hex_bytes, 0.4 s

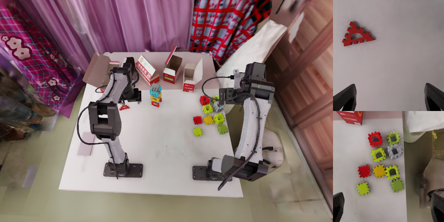R 290 650 408, 1 90 44, 100 0 -2, 98. L -194 830 493, -1 100 0, 100 1 10, 78. Camera 944, 0 88 47, 100 0 0

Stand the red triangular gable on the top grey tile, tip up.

80080080080080080000086C6CA97A7FC7956CB324
